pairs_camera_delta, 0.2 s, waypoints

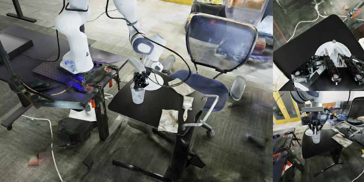R -2 -13 1372, -39 81 44, -50 -58 64, 21. Camera 1014, 0 -75 -67

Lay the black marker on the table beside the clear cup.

position x=-5 y=+10 z=+9 rotation rx=+0.3 ry=+0.7 rz=-1.2 grip=-1
